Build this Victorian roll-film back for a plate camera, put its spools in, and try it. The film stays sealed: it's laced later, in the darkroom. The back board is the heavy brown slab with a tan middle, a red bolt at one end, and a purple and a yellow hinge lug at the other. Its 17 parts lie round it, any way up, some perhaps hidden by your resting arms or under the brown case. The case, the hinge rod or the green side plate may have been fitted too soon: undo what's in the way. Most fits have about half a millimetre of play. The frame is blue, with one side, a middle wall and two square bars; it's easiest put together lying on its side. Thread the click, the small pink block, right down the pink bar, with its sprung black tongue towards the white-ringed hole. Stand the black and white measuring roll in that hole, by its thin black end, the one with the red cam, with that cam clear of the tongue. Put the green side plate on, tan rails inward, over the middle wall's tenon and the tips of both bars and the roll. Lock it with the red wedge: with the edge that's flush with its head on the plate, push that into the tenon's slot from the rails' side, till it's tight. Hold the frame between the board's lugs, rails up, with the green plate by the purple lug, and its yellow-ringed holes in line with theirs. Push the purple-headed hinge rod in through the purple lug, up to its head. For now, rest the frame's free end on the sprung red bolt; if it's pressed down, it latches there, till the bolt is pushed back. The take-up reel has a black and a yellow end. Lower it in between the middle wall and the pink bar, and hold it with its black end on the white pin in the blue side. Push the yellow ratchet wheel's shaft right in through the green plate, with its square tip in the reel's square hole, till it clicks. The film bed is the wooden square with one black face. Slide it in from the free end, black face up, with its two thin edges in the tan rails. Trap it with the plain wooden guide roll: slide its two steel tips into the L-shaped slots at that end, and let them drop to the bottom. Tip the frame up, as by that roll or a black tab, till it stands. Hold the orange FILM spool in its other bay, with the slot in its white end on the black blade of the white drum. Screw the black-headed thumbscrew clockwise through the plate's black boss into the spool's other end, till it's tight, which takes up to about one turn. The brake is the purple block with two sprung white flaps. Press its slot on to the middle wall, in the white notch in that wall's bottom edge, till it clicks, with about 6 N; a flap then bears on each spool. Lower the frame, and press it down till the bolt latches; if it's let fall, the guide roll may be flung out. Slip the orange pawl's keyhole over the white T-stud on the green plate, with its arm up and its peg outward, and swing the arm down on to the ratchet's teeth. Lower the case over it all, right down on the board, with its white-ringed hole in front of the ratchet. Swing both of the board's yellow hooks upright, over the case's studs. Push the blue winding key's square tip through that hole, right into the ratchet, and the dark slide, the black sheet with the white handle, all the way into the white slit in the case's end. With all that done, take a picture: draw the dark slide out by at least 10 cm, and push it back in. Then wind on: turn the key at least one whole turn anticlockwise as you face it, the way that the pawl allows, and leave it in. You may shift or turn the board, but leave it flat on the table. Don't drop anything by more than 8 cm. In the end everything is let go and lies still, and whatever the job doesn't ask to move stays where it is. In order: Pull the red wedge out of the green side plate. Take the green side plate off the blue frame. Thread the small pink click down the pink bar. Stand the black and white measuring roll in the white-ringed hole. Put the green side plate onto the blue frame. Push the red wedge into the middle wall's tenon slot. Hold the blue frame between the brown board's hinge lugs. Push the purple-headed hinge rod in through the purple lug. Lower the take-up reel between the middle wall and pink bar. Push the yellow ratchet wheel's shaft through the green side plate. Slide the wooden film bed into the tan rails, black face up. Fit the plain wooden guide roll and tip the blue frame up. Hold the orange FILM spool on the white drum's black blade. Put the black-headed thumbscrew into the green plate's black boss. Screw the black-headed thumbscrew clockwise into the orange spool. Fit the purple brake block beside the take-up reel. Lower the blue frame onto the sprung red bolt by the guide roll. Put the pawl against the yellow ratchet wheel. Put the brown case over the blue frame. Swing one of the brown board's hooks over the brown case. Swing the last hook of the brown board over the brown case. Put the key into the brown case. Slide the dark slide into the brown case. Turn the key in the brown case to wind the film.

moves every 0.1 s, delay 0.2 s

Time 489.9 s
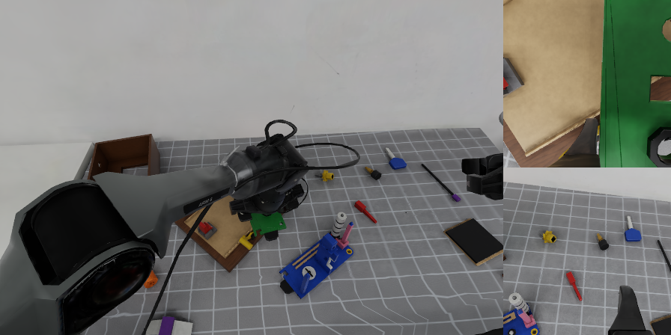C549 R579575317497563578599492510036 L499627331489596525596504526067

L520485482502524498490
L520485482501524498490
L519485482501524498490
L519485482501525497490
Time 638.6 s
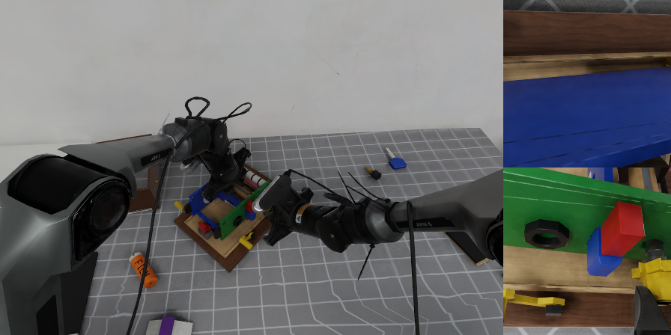C549 R506636339454569556566485573017 L483637354517597519563475574019

R496500502
R495499503
R494499504
R495500503
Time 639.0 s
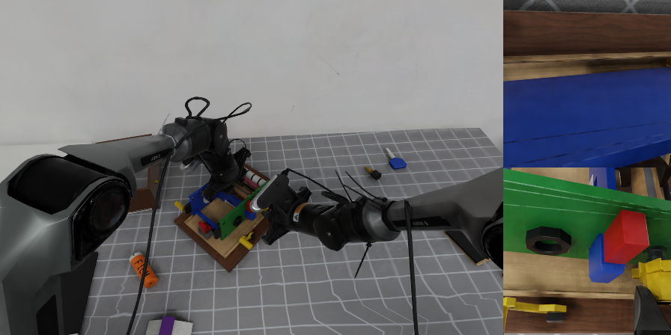C549 R505636340454569556566485574017 L483637354517597519563475574019

R495500503
R500500500
hold
hold
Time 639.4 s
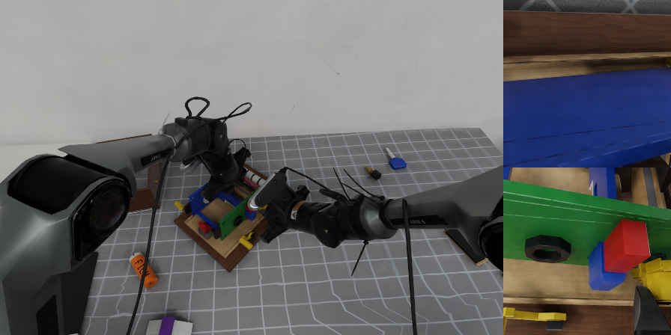C549 R504636340454570555566485574017 L483637354517597519563475574019

hold
R499501501
R497501502500500500490
R496500503
R495500504
R494500504
R495501504
R495501504
R495500503
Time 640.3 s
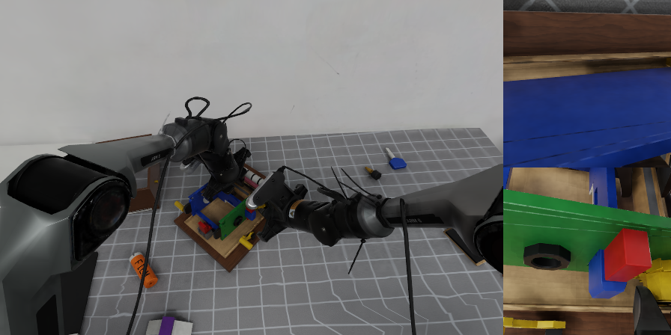C549 R503636341454569556566484574017 L483637354517597519563475574019

R500500500
hold
hold
hold
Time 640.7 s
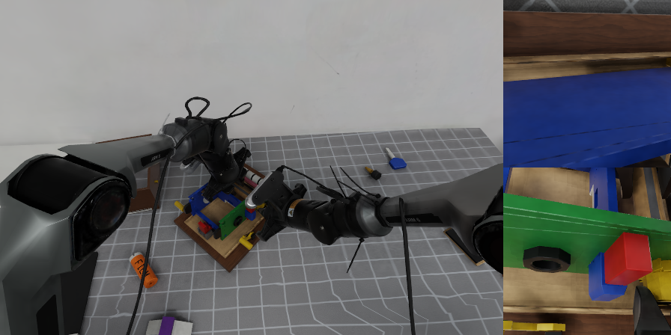C549 R503636341454570555566484574017 L483637354517597519563475573019

hold
R499500500500500500490
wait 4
R499500500500499500514 L501500499
R499500500500499499514 L503500499
R499500500500500500511 L503500499499500499514
